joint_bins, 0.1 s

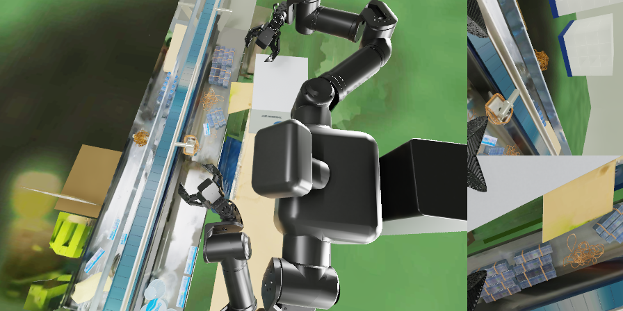R joints 86 -45 -75 -105 -3 -10 58, 178 -648 331, 34 1 -94, 87 -39 31, 95. L joints -12 39 -45 -149 53 48 39, 356 -57 375, 71 -60 -38, -65 -76 0, 95. Camera 161 167 1242, 5 -33 -94, -99 -14 0

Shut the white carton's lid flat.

done
